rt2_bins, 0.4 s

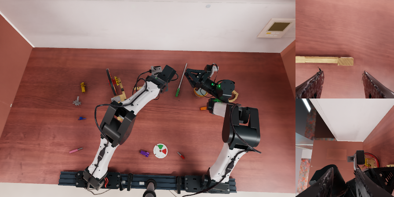R 488 -153 197, 55 83 8, 4 6 -100, 29. L 483 -6 63, 49 8 -87, 16 -99 0, 51. Camera 47 17 934, 38 2 -93, 4 -100 -1

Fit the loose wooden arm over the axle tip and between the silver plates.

0 128 128 128 128 128 128 173 135 128 119 127 127 128 115
